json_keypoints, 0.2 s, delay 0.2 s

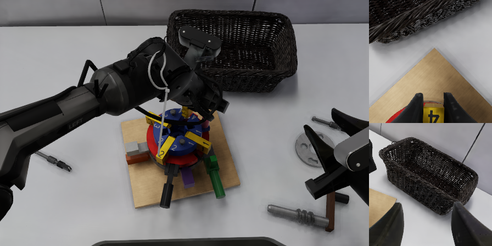R 227 -191 275, 89 34 -32, 43 -85 31, 39. L 362 -24 153, 42 -27 -87, -52 -86 1, 14. Camera -9 9 698, 50 -1 -87, -1 -100 1
{"right": {"points": [120.3, -231.6, 313.0, 214.0, -166.1, 266.1, 239.5, -216.1, 284.2]}, "left": {"points": [311.9, 7.9, 257.2, 353.4, -38.6, 153.3, 370.9, -9.7, 152.8]}}

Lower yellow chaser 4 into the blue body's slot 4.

{"right": {"points": [106.5, -197.2, 296.4, 182.6, -112.9, 247.5, 219.3, -154.9, 268.6]}, "left": {"points": [314.9, 9.4, 247.5, 361.7, -30.7, 144.0, 371.9, -13.5, 143.9]}}
